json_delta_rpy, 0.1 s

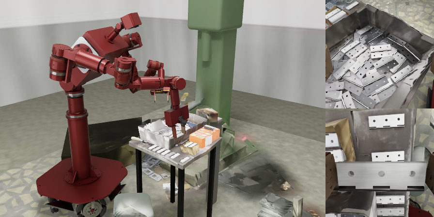R 549 -168 141, 15 -3 -99, -40 -91 -3, 63. L 339 133 210, 29 -77 -57, -94 -34 -1, 74. Camera 1001 -1681 858, -32 88 -34, 94 34 0

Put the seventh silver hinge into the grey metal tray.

{"right": {"position": {"x": -15.7, "y": 20.1, "z": 8.0}, "rotation": {"roll": 3.7, "pitch": 3.2, "yaw": -4.7}, "grip": 0.67}, "left": {"position": {"x": -0.7, "y": 0.1, "z": -1.2}, "rotation": {"roll": 0.7, "pitch": 0.5, "yaw": -0.2}}}
